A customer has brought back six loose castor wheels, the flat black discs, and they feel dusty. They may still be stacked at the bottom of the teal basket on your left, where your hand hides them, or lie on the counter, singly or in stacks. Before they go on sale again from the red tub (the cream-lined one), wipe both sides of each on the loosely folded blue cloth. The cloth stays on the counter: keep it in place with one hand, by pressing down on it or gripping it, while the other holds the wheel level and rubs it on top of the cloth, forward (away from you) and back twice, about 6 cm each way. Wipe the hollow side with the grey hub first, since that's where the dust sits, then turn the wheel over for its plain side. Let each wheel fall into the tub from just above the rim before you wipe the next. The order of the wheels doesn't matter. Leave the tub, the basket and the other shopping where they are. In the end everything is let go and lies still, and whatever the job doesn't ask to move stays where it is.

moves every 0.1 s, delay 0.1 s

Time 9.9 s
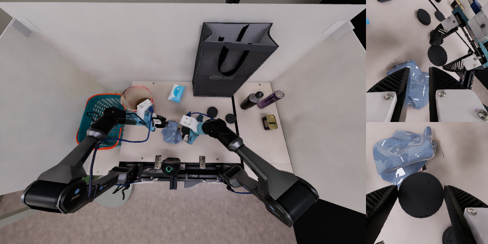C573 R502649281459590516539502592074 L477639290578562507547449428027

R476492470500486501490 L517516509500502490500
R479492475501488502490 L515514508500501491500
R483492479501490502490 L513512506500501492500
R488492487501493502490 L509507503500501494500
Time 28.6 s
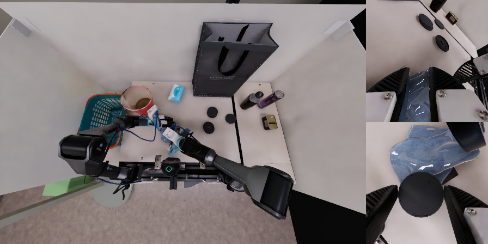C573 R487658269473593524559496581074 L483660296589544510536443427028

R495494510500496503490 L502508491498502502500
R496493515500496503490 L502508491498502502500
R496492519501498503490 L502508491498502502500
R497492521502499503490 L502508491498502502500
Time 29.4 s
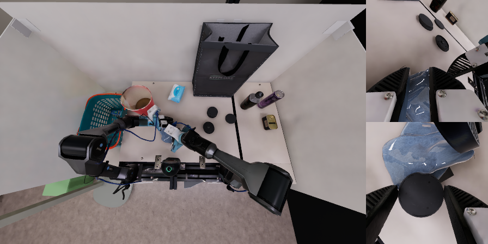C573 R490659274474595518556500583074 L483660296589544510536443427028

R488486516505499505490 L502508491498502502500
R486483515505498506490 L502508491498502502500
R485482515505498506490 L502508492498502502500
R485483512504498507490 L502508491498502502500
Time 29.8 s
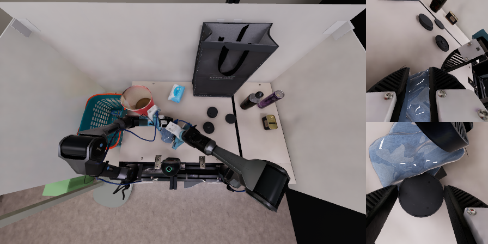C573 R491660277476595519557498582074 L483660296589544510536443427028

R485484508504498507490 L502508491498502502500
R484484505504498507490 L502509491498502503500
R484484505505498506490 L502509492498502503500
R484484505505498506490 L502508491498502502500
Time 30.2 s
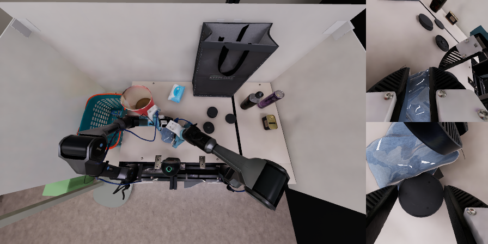C573 R491660278475595518556499583074 L483660296589544510536443427028

R484484505504498506490 L502508491498502502500
R485485504504499506490 L502508491498502502500
R487487504504499505490 L502508491498502502500
R488488504503499505490 L502508491498502502500
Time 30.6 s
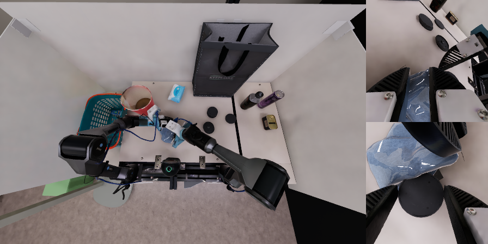C573 R491659279475595519556499583074 L483660296589544510536443427028

R489488504503500505490 L502508492498502502500
R490489504503500504490 L502508492498502502500
R491490503503500504490 L502508491498502503500
R493492503502500504490 L502509491498502503500
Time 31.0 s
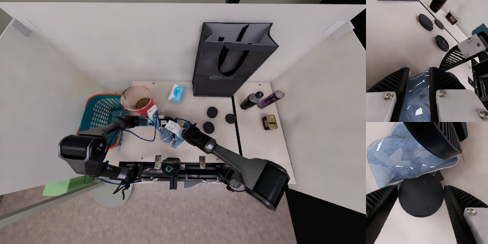C573 R489658278473594519555499584074 L483660297589544510536443426028

R495494504502500503490 L502509491498502502500
R497497504 L502509491497502502500
R498498503 L503509491497502502500
R499499503 L503509491497502502500
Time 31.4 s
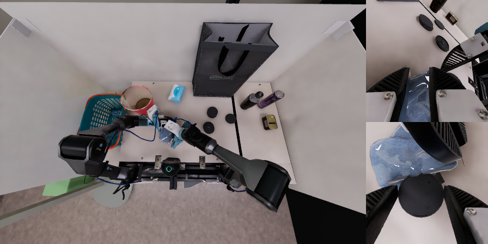C573 R489657278472594520555499583074 L483660297589544510536443426028

R499499503 L503509490497502503500
R500500502 L503509490497502503500
R500500502 L503509490497502502500
L503509490497502502500
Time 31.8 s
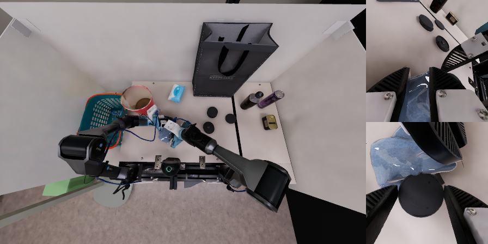C573 R488657279471593520555499583074 L483660297589544511536443426028

L503509490497503503500
L503509490497502503500
L503509489497502502500
R502501500 L503509489497503502500
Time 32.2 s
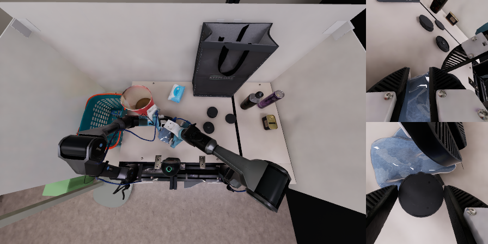C573 R487656279470593521555499584074 L483659297589544511537443426028

R502501500 L503509490497503503500
R500503490 L503509490497502503500
R497504480 L503510489497502503500
R495506467 L503510489497503502500
R496511456498500498490 L503509490497503502500
R509521460495500493490 L503509490497502502500
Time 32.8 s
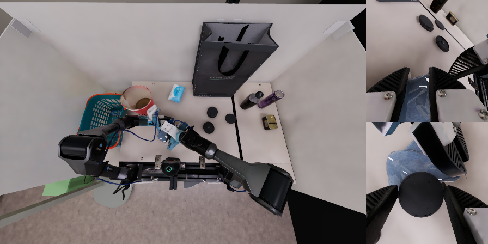C573 R480651274461588526555499584074 L483660297589544510536443426028

R519529465494501489490 L503510490497502503500
R521530470495501488490 L503510490497502503500
R526519478495501489490 L502505493497502502500
R531508485496501489490 L500502496498502502500
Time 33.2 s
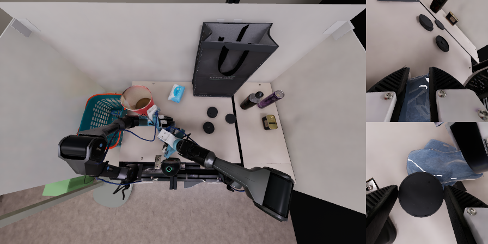C573 R478653267461589525555501583074 L483660297589544510537442427028

R541497492496501488490 L500496498498503502500
R549492494495501487490 L500491500499502503500
R548495495495500487490 L500490501
R553493495494500488490 L499479503
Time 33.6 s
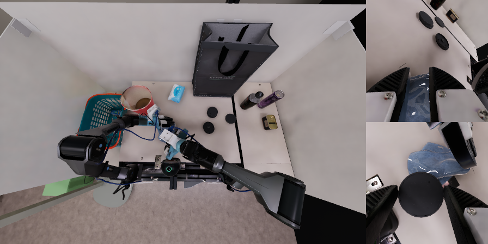C573 R484644268461588527555499583074 L482660296588547507537441428028

R559492495494500488490 L498467504
R554500493493500488490 L498465504
R542509490493500489490 L501465503502501496500
R532516488492500489490 L503468502502502495500
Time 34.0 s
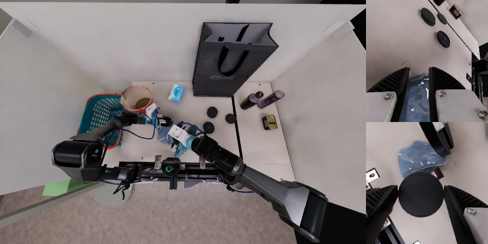C573 R494636270461588528556498583074 L480657297585552507541443429027

R529519487492500489490 L504469501502502494500
R529519487492500489490 L505468500503502494500
R528519487492500489490 L505467499503502494500
R526520486492500489490 L505469499503502494500
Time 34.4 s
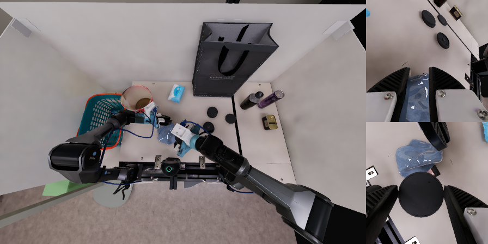C573 R497634271461588528556498583074 L479654297585552507541443429027

R524522485492500489490 L506472499503502494500
R522522485492499490490 L507475499502502494500
R521523485492500490490 L507476499502503494500
R521524485491500489490 L507476499503503494500
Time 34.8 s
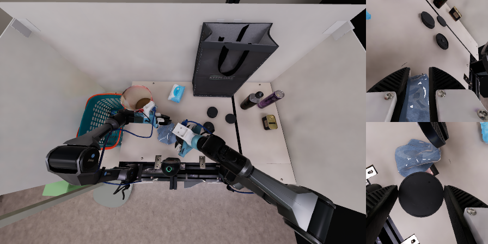C573 R497634271461588529555497583074 L479653297585552507541443429027

R520524485491500489490 L507476499503502494500
R518521487492500490490 L506481499502502495500
R513516490494500493490 L504487500501501496500
R508511494496500495490 L503493501
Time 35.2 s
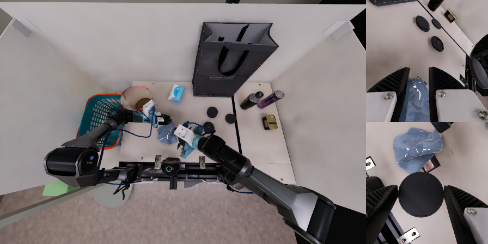C573 R501638268468592523555498583074 L480648296587549506537443427027

R503506497 L501497501
R501502499
hold
hold
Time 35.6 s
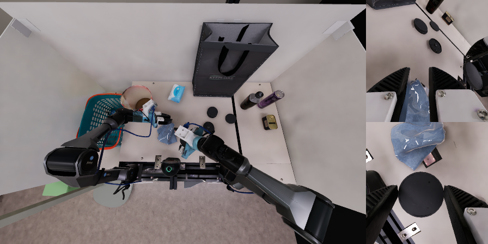C573 R502639267470593521555499583074 L480647297588547506536442427027

hold
L502499498498499505540
L504497496497499510540
L504498495495497516540
L503500493495498521534
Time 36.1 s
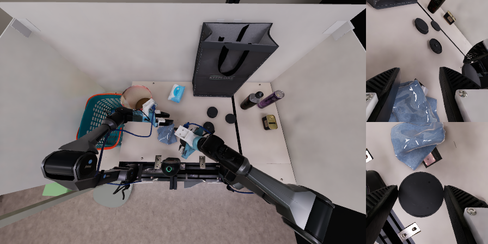C573 R502639267470593521555499583074 L481645296584553506541443429072

L499504493495496524522
L495505496496496526509
L491507499497494527500
L489507502497493527500
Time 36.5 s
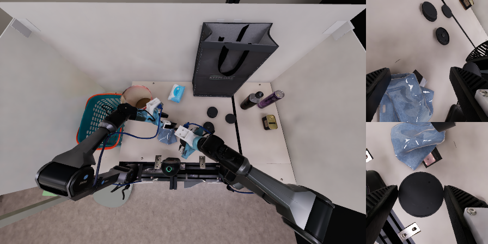C573 R502639267470593521555499583074 L481645293567574504557452433093

L488508505498492527500
L488508506500492526500
L489510506501492526500
L489513505500492526500
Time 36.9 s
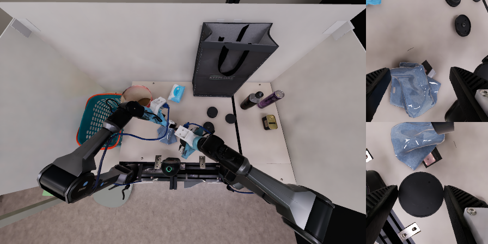C573 R502639267470593521555499583074 L477646294543590507573469439093

L491518505500491526500
L492520505501491525500
L493523505503493522500
L494525504503494520500
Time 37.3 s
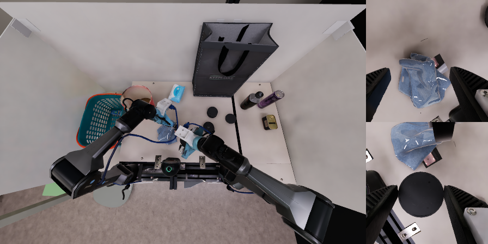C573 R502639267470593521555499583074 L475652293517598509584490447093

L497528504503496513500
L499530505502498507500
L500530505502500503500
L501530505503501501500
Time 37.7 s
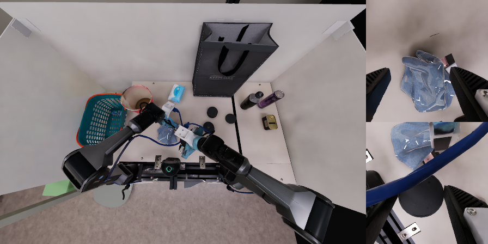C573 R502639267470593521555499583074 L473660293506599509587500451093

L501525504503502501500
L502521505503502501500
L502515504502502501500
L502512504
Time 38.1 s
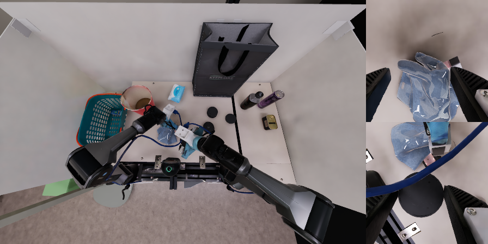C573 R502639267470593521555499583074 L473666293505599510587500451093

L502509503502502500460
L502507503502502500460
L501506503502502501470
L501505503502502501485
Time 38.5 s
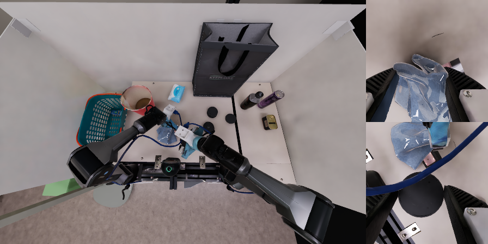C573 R502639267470593521555499583074 L473667294506599510587500451067

L501505502502502501485
L501505502502502501485
L501505502
L500505502
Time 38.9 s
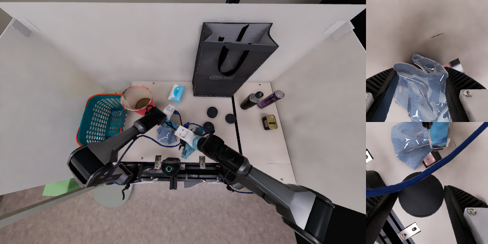C573 R502639267470593521555499583074 L474667294506599511587501450067

L500505501
L499504500
L501504501499496501490
L503504502499491501490
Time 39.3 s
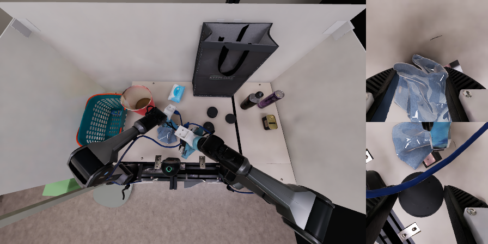C573 R502639267470593521555499583074 L474667294506599512586501450066

L506504503499487501490
L507504503499486501490
L507504502498485501490
L506504500498485501490
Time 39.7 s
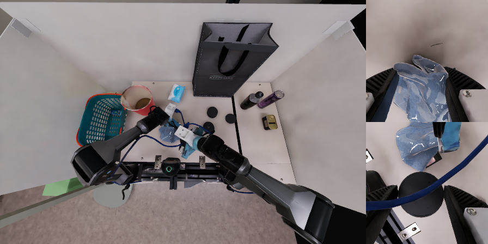C573 R502639267470593521555499583074 L477667296505599515593501462066

L503504499498490501490
L501505497497494502490
L499504497497498502529
L499504497497499502529
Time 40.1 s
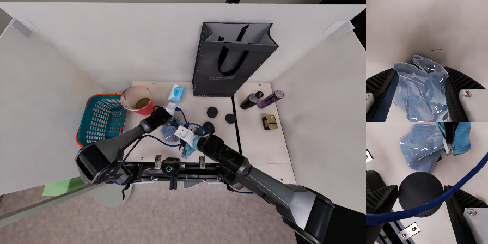C573 R502639267470593521555499583074 L478667297503599515595501470073

L499503496498499501521
L500498497
L500496498
L499496499
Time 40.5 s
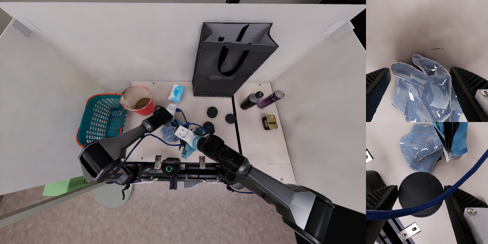C573 R502639267470593521555499583074 L478669296501599513596502471093

L500496499
L500496500
L501497500
L501491501
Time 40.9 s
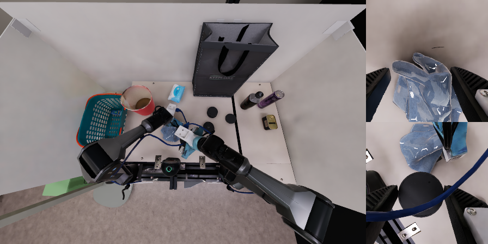C573 R502639267470593521555499583074 L478668296501599513596502471094

L500485500
L501471501
L502460502
L502467502
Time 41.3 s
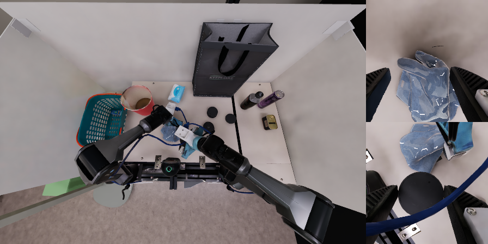C573 R502639267470593521555499583074 L477661296501599513596503472094

R496503500500498501490 L499473501501505497460
R492505500501497501490 L496478501501509494460
R487508500501495501490 L494482502502513490460
R483510499501494501490 L491487504503515487460
